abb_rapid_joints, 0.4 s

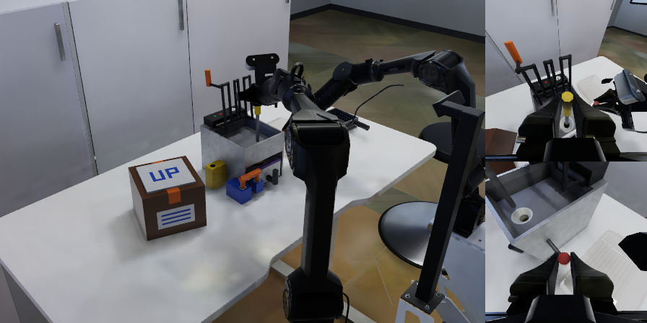R joints 3 106 -77 50 42 -76, 456 -141 110, 45 51 -73, 75 -67 0, 18. L joints -37 101 -94 19 25 -25, 453 -18 256, 78 -38 -49, -44 -90 -1, 16. Camera -366 801 762, 63 -58 -52, -68 -73 0
T_ROB_R: MoveAbsJ [3.5,106.4,-76.8,49.6,42.1,-75.9], vmax, fine, tool0;
T_ROB_R: g_MoveTo 18.5;
T_ROB_L: MoveAbsJ [-36.8,101.1,-93.6,18.6,25.3,-24.6], vmax, fine, tool0;
T_ROB_L: g_MoveTo 16.2;

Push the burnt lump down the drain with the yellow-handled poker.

T_ROB_R: MoveAbsJ [3.2,106.5,-77.4,48.3,42.9,-75.0], vmax, fine, tool0;
T_ROB_R: g_MoveTo 11.6;
T_ROB_L: MoveAbsJ [-24.7,104.2,-106.4,-8.0,38.5,4.4], vmax, fine, tool0;
T_ROB_L: g_MoveTo 1.1;
